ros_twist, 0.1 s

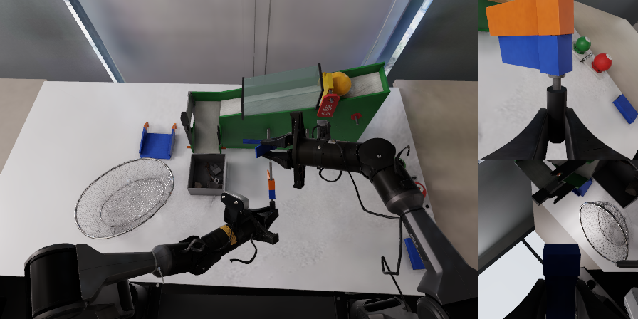R 319 -31 322, 29 86 -42, -67 -13 -73, 23. L 215 -50 176, 57 -72 -39, -49 -68 54, 14. Camera 3 0 875, 46 5 -89, 6 -100 -2

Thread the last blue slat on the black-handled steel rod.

right_twist: {linear: {x: -0.021, y: 0.005, z: -0.034}, angular: {x: 0.04, y: 0.05, z: 0.02}}
right_gripper: {position: 0.012}
left_twist: {linear: {x: 0.000, y: 0.000, z: 0.000}, angular: {x: 0.00, y: 0.00, z: 0.00}}
left_gripper: {position: 0.000}
